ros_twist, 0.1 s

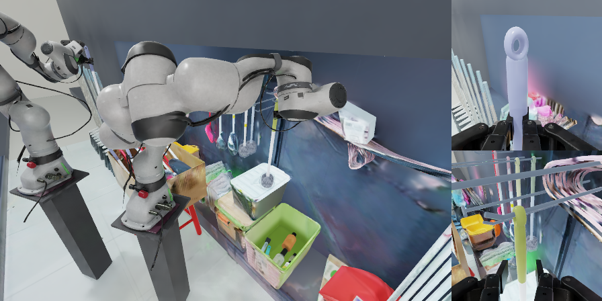R 348 -764 1100, 76 44 -48, 51 -86 0, 38. L 591 544 1245, 90 31 -30, 32 -95 0, 12. Camera -527 -805 1408, 82 28 -50, 32 -95 0

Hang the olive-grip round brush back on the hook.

right_twist: {linear: {x: 0.003, y: -0.001, z: 0.000}, angular: {x: 0.00, y: 0.00, z: 0.00}}
right_gripper: {position: 0.038}
left_twist: {linear: {x: 0.000, y: 0.000, z: 0.000}, angular: {x: 0.00, y: 0.00, z: 0.00}}
left_gripper: {position: 0.001}
